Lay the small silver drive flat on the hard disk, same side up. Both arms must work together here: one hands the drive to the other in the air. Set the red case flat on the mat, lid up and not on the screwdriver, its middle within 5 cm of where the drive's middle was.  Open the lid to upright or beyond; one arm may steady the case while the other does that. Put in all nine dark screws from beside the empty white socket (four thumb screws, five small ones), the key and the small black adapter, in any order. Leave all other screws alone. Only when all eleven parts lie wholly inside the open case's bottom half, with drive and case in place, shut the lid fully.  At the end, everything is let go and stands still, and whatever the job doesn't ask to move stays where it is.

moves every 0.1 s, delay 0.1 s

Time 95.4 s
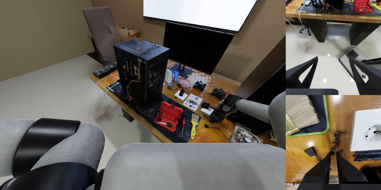C545 R620654338500600500574500567014e617553269 L418634284548562563580500439089e410527254

R497504499500500501495
R498505497499500501495
R498505497499500500495
R498504498500500500495
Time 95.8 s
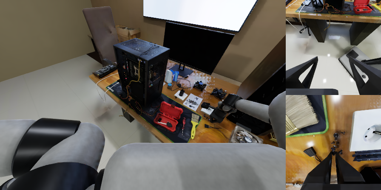C545 R620654338501600500574499567009e616553269 L418634284548562563580500439089e410527254

R498503499500500500506
R498503498
R498503498
R498503499
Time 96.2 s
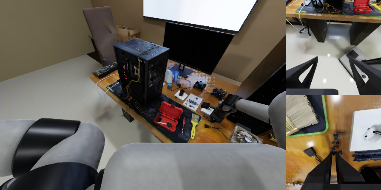C545 R620654338501600500574500567009e616553269 L418634284548562563580500439089e410527254

R499503499
R498503499
R498503499
R498503499
R497489499
R497476499
R483468497501493499500
R470467496502487497500
R452477493502482498500
